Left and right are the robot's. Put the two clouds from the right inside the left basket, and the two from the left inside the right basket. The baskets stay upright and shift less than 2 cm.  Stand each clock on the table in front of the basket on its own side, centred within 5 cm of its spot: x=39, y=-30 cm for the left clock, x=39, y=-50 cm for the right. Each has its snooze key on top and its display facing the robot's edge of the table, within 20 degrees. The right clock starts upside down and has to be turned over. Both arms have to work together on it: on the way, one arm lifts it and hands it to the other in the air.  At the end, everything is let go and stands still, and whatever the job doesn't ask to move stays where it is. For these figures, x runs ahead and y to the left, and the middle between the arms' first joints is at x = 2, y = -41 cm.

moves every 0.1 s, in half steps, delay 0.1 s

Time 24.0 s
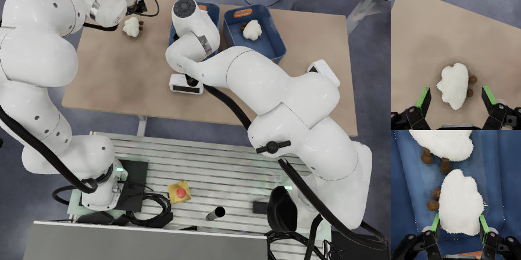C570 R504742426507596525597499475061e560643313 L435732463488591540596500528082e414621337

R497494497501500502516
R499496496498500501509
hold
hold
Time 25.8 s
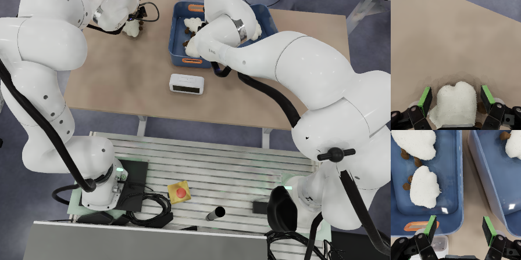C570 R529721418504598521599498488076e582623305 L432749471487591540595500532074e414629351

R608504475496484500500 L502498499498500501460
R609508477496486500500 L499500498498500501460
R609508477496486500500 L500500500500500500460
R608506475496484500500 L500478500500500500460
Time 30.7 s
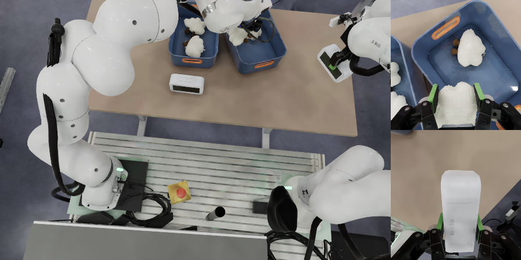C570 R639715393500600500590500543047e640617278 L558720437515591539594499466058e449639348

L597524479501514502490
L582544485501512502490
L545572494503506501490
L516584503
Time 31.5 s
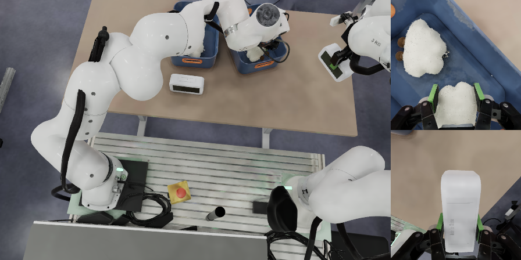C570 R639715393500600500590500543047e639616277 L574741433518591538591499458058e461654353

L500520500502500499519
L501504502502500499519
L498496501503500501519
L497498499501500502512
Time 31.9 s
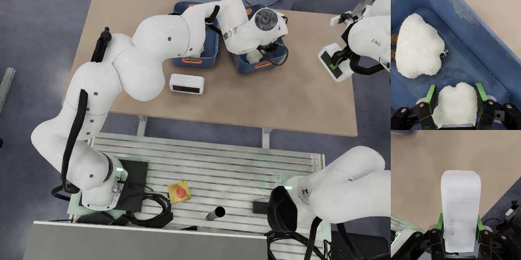C570 R639715393500600500590500543047e639616277 L575745433519591538591499458069e462655354

hold
hold
hold
hold
hold
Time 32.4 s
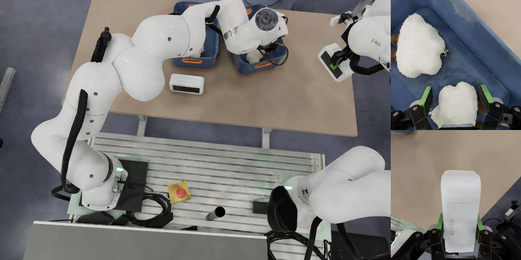C570 R639715393500600500590500543047e639616277 L574745433518591538591500458076e462654353

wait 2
L495480491
L489458483
L474444471502516499500
L464446466501532497500
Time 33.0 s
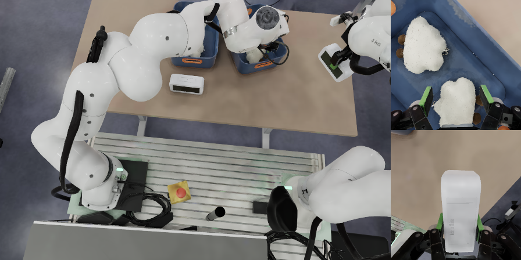C570 R639715393500600500590500543047e639616278 L573739431518590539590501456076e459650352

R480496520505496507490 L452456469500542496500
R462492542511492513490 L448456470500546496500
R435486571517486523490 L454454464502548493500
R422484582522482530490 L454454462504548492500
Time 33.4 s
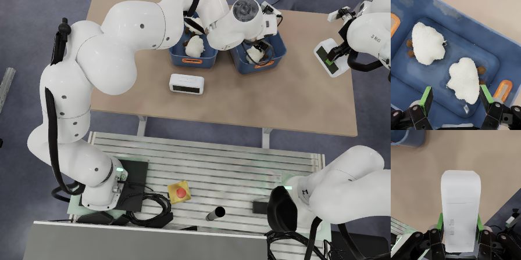C570 R633713399493600505588504547047e639616280 L564728425531589533572501430076e445637349

R410480585524480536490 L451454465504546488500
R407480577527480537490 L453454464505546483500
R402480564527480537490 L453452466508546480500
R402478553527480537490e528514530 L453452466507544478500
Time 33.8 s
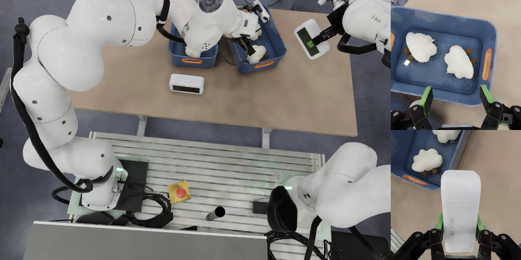C570 R614708416466592520577515562047e641617287 L554718418549584524543500410076e429628346

R403478538525478538490e546520526 L453448464505540473500
R405480531525478538490 L453446466505538466500
R403480515525478540490 L453444466504536460500
R404480506527480539490 L453444466503532456500
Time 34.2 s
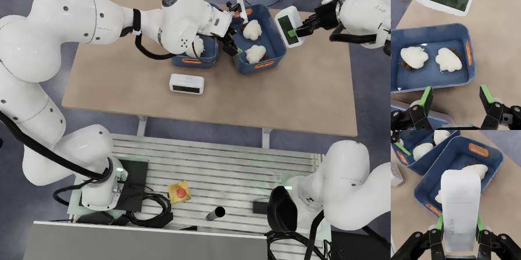C570 R593703423439574528561521577047e651623292 L545708412569572511516500401076e407629349

R405480491527480537490 L455444465503526456500
R399480482525480538490 L458442467502522454500
R400480467525480538490 L454442468502518452500
R403480457527480537490 L451444471498514449500
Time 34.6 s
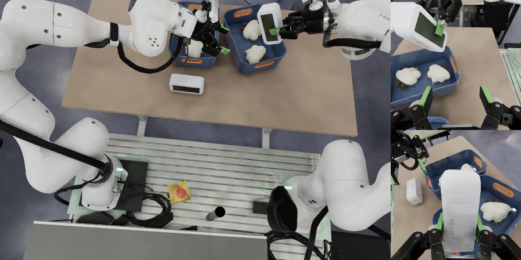C570 R573697421418549529542519589047e670637298 L535698405588547497497499400076e377649360

R404480442527480537490 L451444471498510449500
R401478434525480538490 L451442471498506449500
R406482424522480537490 L455448476497504456500
R408482419523480534490 L461456480496502461500
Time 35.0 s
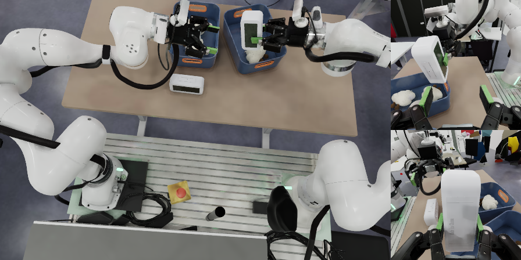C570 R552692408404520521523509597047e684661305 L526687398599513490490499401076e358680363

R429486430519486527490 L478476493499502479500
R448490445512490521490 L493490503502500493500
R475498473505496509490 L499496509
R492500490 L499492509
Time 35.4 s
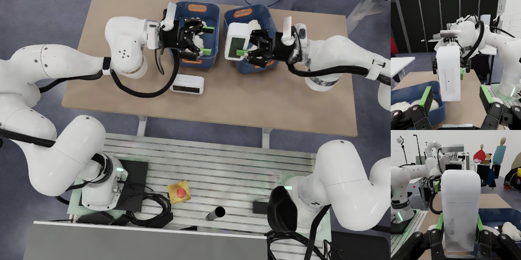C570 R539689395401499513513500599047e689682312 L522683395599500488488500401076e354695361

L498494507
R496502495 L498496507
R496504495 L498496505
R496504495 L499496503
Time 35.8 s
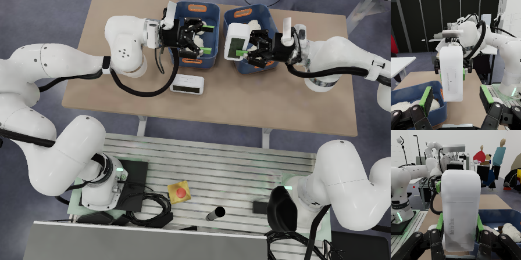C570 R539689395401500513513500599047e689682313 L522683396599500488488500401076e354694361

R497502497
hold
hold
hold
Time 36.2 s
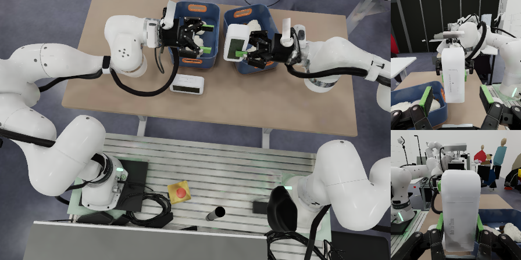C570 R539689395401500513513500599047e689682313 L522682396599500489489500401076e354695361

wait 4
L518500502
L537502503500502500500
L556502503
L561504503
L545504500
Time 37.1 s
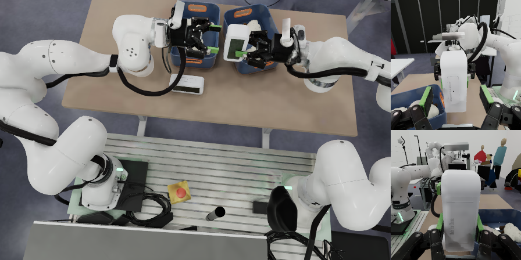C570 R539689395401500513513501599047e689683313 L530682396599499487487500401076e360694366

L530504500
L523504500
Re497486499 L527504498
Re497486499 L522502501501500502460
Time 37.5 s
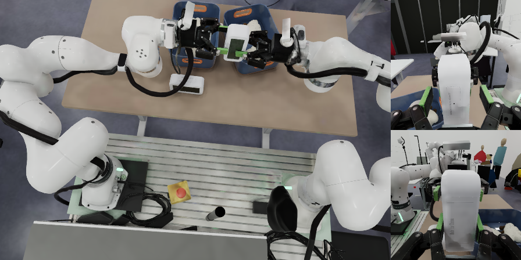C570 R539689395401500513513501599047e689682313 L536682395599499487487500401076e366693371

L508502504501500502460
L496504506501500502460
L494504502501500502460
L499502498500500500460e499484498
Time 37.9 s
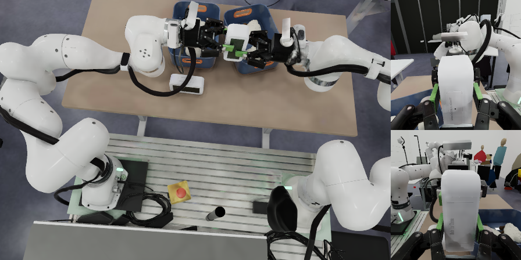C570 R539689395401500513513500599047e689681313 L538682395599499487487500401051e368692372

L502502499500500500460e500484500
R499500498500498500535 L502500499501500502460
R499498498500500500535 L500500500501500502460
R497500499500500500535
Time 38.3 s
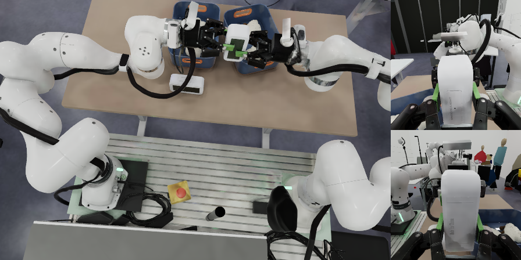C570 R539689395401500512512501599051e689681313 L538682395599500487487500401047e368690372

R500500500500500500527
R500502500500500500518
R501502502500500500510
hold
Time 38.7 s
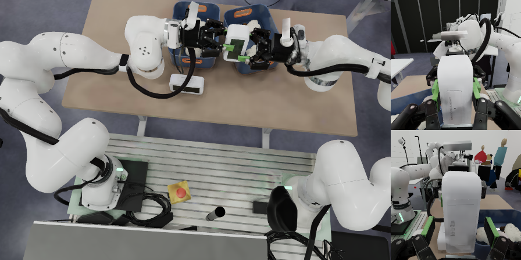C570 R539689395401500512512501599082e688681313 L538683395599500487487500401047e368690372

hold
hold
hold
R523500498
R545500494
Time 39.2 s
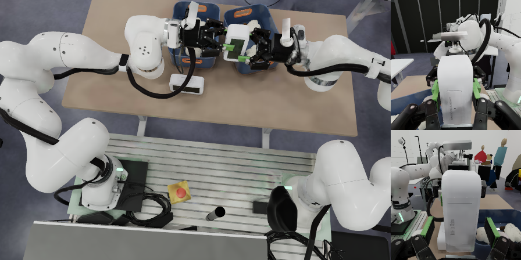C570 R539689395401500512512501599082e689681311 L538682395599500487487500401047e368689372

R581498489
R600498482
R608494481 L505518492503500518490
R608492479 L512536485505500537490
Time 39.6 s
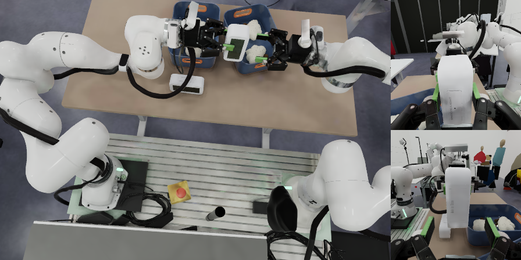C570 R556689393401499513513500599082e693678296 L538683395599501487487500401047e368685371

R606488482 L516546481506498551490
R609488483 L515542484505498549490
R603486485 L513548484505500549490
R594488484 L514548486504500550490
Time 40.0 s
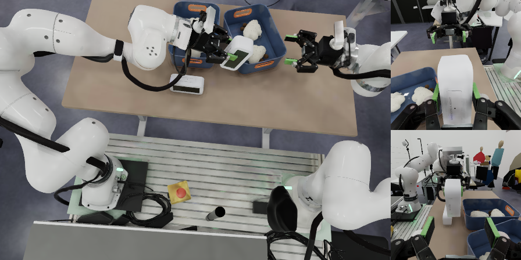C570 R579686390401499513513500599082e694676275 L541693391593535489488501401047e376655364

R570492489 L516544486504500550490
R555494492 L518542485505500549490
R524500495 L516544486505500549490
R506502498 L515544488505498549490
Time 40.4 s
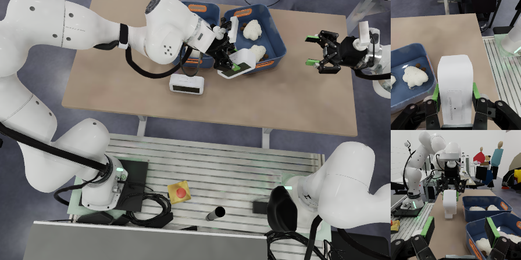C570 R593684388401499512512500599082e692675265 L544703387574567490487500401047e394631350

R496504500 L515544488505498549490
L515544488507498548490
L513544489505500549490
L515542490505500549490
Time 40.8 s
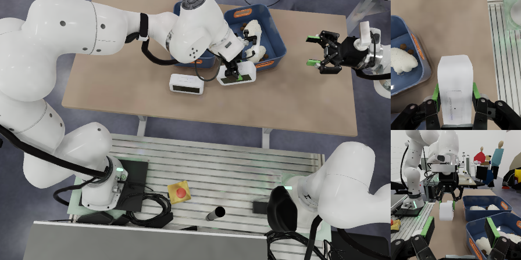C570 R593684388401499512512500599082e692675265 L546713382545589494488500401047e416621337

L514546493506498551490
L514552497506498551490
L514554497505498543490
L510550503506498534490
